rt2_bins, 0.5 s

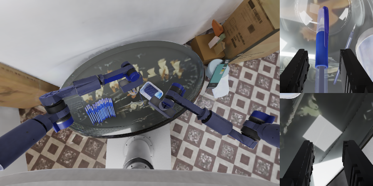R 294 -122 139, 0 0 -100, -59 -81 0, 20. L 435 46 82, -18 -10 -98, 49 -87 0, 22. Base. Head 0 76. Camera 216 0 932, 22 0 -97, 2 -100 0

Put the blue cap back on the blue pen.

0 128 128 128 128 128 128 190 128 128 144 127 129 128 187 128 128 128 128 128
